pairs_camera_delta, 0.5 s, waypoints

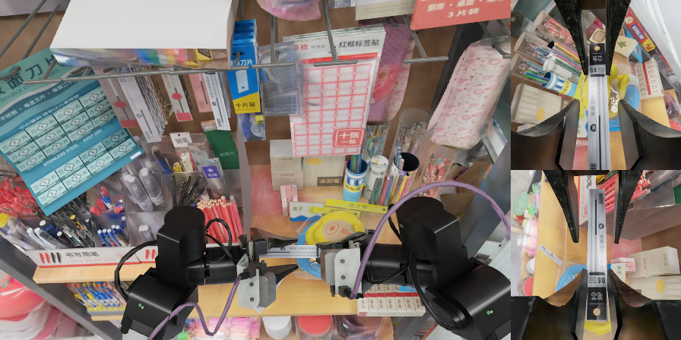R 111 139 658, -85 4 53, -4 -100 2, 21. L 60 142 666, 99 -4 14, 3 100 4, 41. Camera 1065, -10 -61 -78

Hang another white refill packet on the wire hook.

R: position x=+0 y=-1 z=-2 rotation rx=+0.3 ry=-0.6 rz=+0.1 grip=-10 | L: position x=+3 y=+1 z=+17 rotation rx=-1.3 ry=-1.6 rz=-0.4 grip=+2
